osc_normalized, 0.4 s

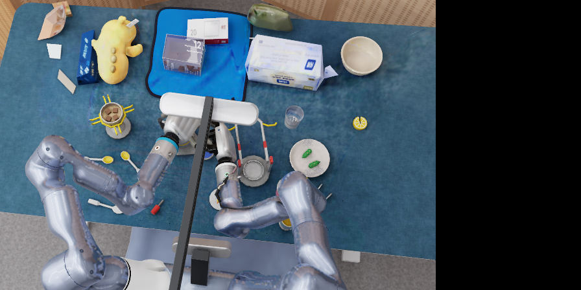R 423 79 110, 24 97 2, 96 -24 -14, 15, tips -14 103 112, -32 120 135, -27 82 75, -44 82 67, -61 88 57. L 435 115 145, 9 -2 -100, 83 -55 9, 15, tips 29 97 108, 58 118 132, 54 83 87, 90 89 99, 80 91 59. Camera -82 -48 1505, 32 3 -95, 11 -99 0

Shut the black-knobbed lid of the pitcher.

[-0.001, -0.001, -0.002, 0.000, 0.000, 0.000, 1.00, 0.000, 0.000, 0.000, 0.000, 0.000, 0.000, 0.000, 0.000, 0.000, 0.000, 0.000, 0.000, 0.000, 0.000, 0.000, -0.009, -0.025, -0.048, 0.275, -0.091, -0.002, 1.00, 0.000, 0.000, 0.000, 0.000, 0.000, 0.000, 0.000, 0.000, 0.000, 0.000, 0.000, 0.000, 0.000, 0.000, 0.000]
